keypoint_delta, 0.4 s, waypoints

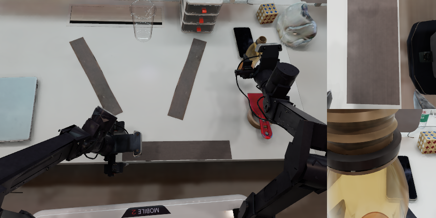R 354 719 530, -10 30 95, 99 -1 11, 51. L -62 826 229, 48 87 11, 4 11 -99, 84. Camera 859, 7 91 41, 100 -7 0

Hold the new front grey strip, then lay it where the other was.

R503551509520495504487497498 L500500500500500496500500505
